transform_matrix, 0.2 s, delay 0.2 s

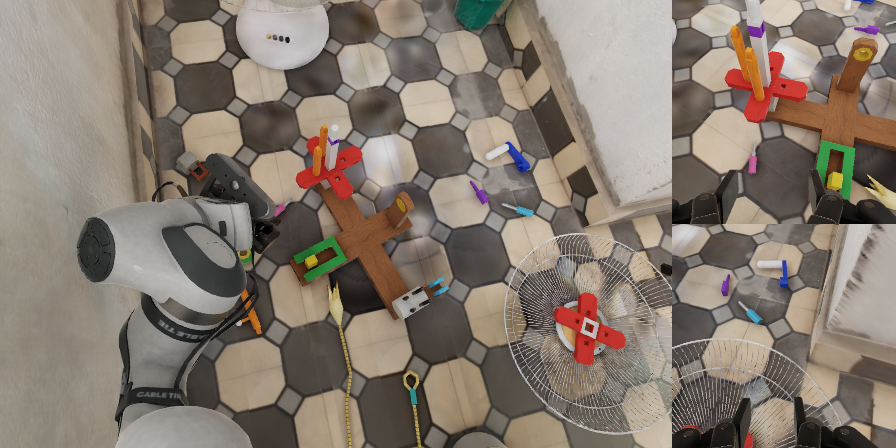R 317 -641 238, 57 15 -80, 28 -96 3, 38. L 565 134 270, 31 -50 -81, -85 -53 0, 59. Camera 308 115 1003, 27 -14 -95, -21 -97 8
right matrix: 0.768 0.283 0.574 0.317 0.242 -0.959 0.148 -0.641 0.593 0.025 -0.805 0.238; gripper: 0.038
left matrix: 0.435 -0.846 0.310 0.565 -0.684 -0.534 -0.497 0.134 0.586 0.004 -0.811 0.270; gripper: 0.059

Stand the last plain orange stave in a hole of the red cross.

right matrix: 0.774 0.194 0.602 0.282 0.173 -0.980 0.095 -0.704 0.609 0.031 -0.793 0.223
left matrix: 0.435 -0.845 0.310 0.565 -0.684 -0.534 -0.497 0.134 0.586 0.004 -0.811 0.270; gripper: 0.060
